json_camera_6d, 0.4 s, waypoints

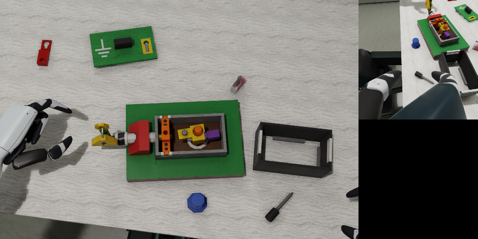R 274 147 776, -77 3 64, 25 -91 33, 47, tips -6 59 202, 1 119 199, -12 80 139, -35 88 135, -57 99 133. L -216 10 930, 90 4 42, -3 -99 16, 44, tips -16 74 181, -7 170 173, 5 111 123, 28 117 119, 51 127 115. Camera 1006, 0 -33 -94
{"right": {"position": [0.274, 0.147, 0.776], "rotation": [-0.592, -0.413, -0.693, 0.246, -0.910, 0.333], "gripper": 0.047, "thumb": [-0.006, 0.059, 0.202], "index": [0.001, 0.119, 0.199], "middle": [-0.012, 0.080, 0.139], "ring": [-0.035, 0.088, 0.135], "little": [-0.057, 0.099, 0.133]}, "left": {"position": [-0.216, 0.010, 0.930], "rotation": [-0.425, 0.155, 0.892, -0.035, -0.987, 0.155], "gripper": 0.044, "thumb": [-0.016, 0.074, 0.181], "index": [-0.007, 0.170, 0.173], "middle": [0.005, 0.111, 0.123], "ring": [0.028, 0.117, 0.119], "little": [0.051, 0.127, 0.115]}}

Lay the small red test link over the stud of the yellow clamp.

{"right": {"position": [0.274, 0.147, 0.776], "rotation": [-0.592, -0.414, -0.691, 0.246, -0.910, 0.334], "gripper": 0.050, "thumb": [-0.006, 0.059, 0.202], "index": [0.001, 0.118, 0.199], "middle": [-0.012, 0.080, 0.138], "ring": [-0.035, 0.088, 0.135], "little": [-0.057, 0.099, 0.133]}, "left": {"position": [-0.232, -0.024, 0.937], "rotation": [-0.699, -0.125, 0.705, 0.059, -0.991, -0.117], "gripper": 0.050, "thumb": [-0.016, 0.074, 0.181], "index": [-0.007, 0.170, 0.173], "middle": [0.005, 0.111, 0.123], "ring": [0.028, 0.117, 0.119], "little": [0.051, 0.127, 0.115]}}
